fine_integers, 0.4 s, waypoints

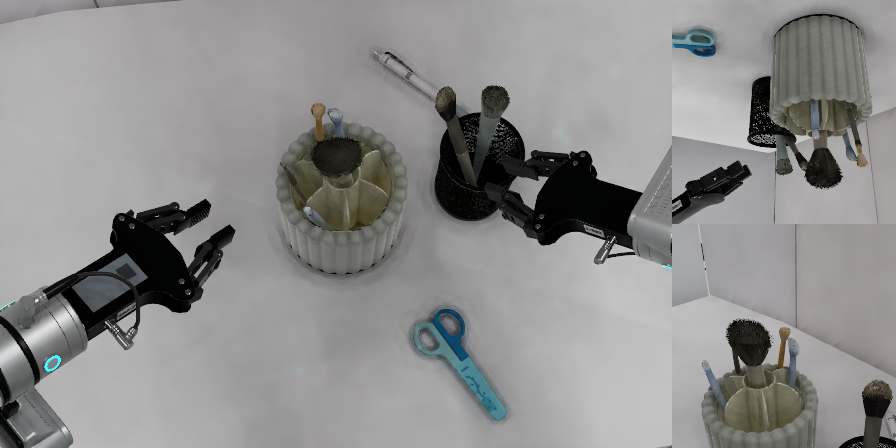R 405 -155 162, 57 65 -50, 75 -67 -1, 27. L 366 114 259, 52 -77 -37, 83 56 0, 18. Camera 96 49 1029, 32 -5 -95, -14 -99 0
40514,-15480,16232,-22017,-9774,-12650,2692,36578,11374,25887,9373,17712,-6377,1753

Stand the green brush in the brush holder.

39526,-20933,15374,-23035,-8961,-12772,2742,36591,11385,25894,9374,17718,-6368,1824
